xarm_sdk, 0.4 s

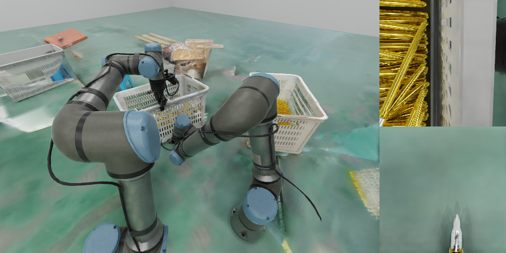R 539 -32 19, 36 11 -93, -32 95 -1, 9. L 560 27 298, -8 -2 -100, -95 -30 9, 10. Camera -183 33 840, 71 -16 -68, -21 -98 0
right.set_servo_cartesian([538.8, -32.4, 19.3, -179.7, 22.1, -161.3])
right.set_gripper_position(85)
left.set_servo_cartesian([560.2, 27.3, 297.5, 175.1, 0.3, -72.3])
left.set_gripper_position(101)

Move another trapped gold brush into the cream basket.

right.set_servo_cartesian([513.4, -41.1, 23.5, -179.6, 22.0, -161.3])
right.set_gripper_position(0)
left.set_servo_cartesian([560.1, 27.4, 297.3, 175.1, 0.2, -72.2])
left.set_gripper_position(3)
